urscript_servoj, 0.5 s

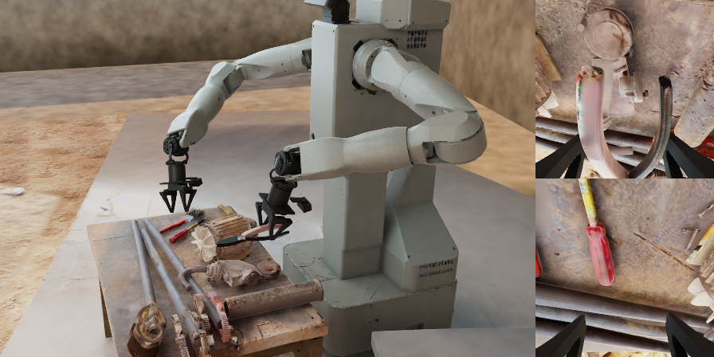R joints -71 -40 98 86 80 50 6, 611 -70 109, 7 38 -92, -60 76 26, 62. L joints 22 80 -45 -121 -49 -36 50, 441 329 178, 23 -16 -96, -8 98 -18, 58. Camera 959 1764 889, -32 -88 -34, -94 34 0
servoj([-1.2470, -0.7029, 1.7092, 1.4923, 1.4048, 0.8673, 0.1113]) # right
rq_move(81) # right
servoj([0.3779, 1.3978, -0.7896, -2.1090, -0.8583, -0.6352, 0.8653]) # left
rq_move(91) # left

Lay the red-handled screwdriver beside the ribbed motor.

servoj([-1.2384, -0.6271, 1.7671, 1.4621, 1.4879, 0.8995, 0.2453]) # right
rq_move(125) # right
servoj([0.3543, 1.3746, -0.8390, -2.0621, -1.0072, -0.6339, 0.9389]) # left
rq_move(205) # left
